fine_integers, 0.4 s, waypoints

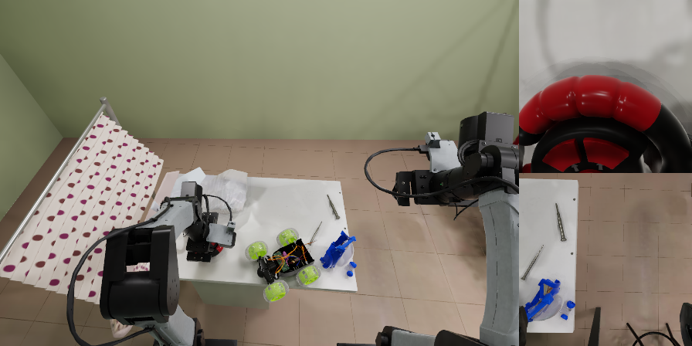R 278 -277 311, 50 -2 -86, -1 -100 1, 98. L 291 229 22, 14 -14 -98, -99 5 -15, 98. Camera -84 54 788, 65 3 -76, 3 -100 -1
27754,-27727,31077,30166,-70,8161,9820,29137,22887,2202,-21368,22752,-3156,9820

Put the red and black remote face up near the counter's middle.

27753,-27726,31082,30166,-71,8163,9820,29119,22870,2190,-21374,22758,-3164,5544
